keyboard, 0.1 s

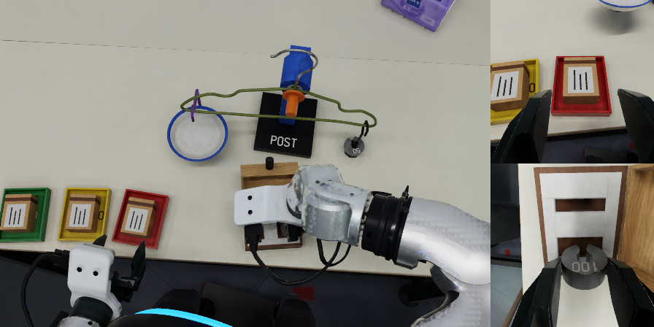R 66 664 157, -10 100 0, -5 -1 100, 34. L -178 635 114, 14 49 86, 99 0 -16, 53. Camera 712, 0 94 35, 100 0 0

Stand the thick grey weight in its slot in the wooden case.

R> a2 r3 s1 j1 x10
